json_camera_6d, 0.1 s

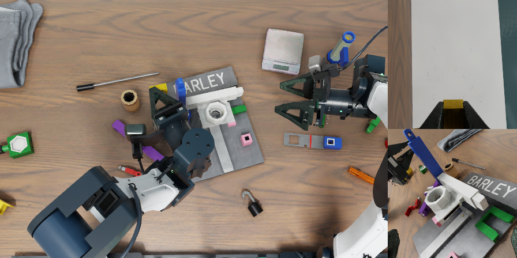R 197 -70 835, -95 -12 28, 29 -63 72, 91. L -83 -74 799, -49 -81 31, 2 -37 -93, 15. Camera 925, 0 -33 -95
{"right": {"position": [0.197, -0.070, 0.835], "rotation": [-0.088, -0.768, -0.634, 0.286, -0.629, 0.723], "gripper": 0.091}, "left": {"position": [-0.083, -0.074, 0.799], "rotation": [-0.873, 0.447, -0.198, 0.021, -0.370, -0.929], "gripper": 0.015}}

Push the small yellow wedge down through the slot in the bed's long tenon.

{"right": {"position": [0.197, -0.070, 0.835], "rotation": [-0.088, -0.768, -0.634, 0.286, -0.629, 0.723], "gripper": 0.091}, "left": {"position": [-0.067, -0.074, 0.788], "rotation": [-0.851, 0.496, -0.170, -0.003, -0.329, -0.944], "gripper": 0.000}}
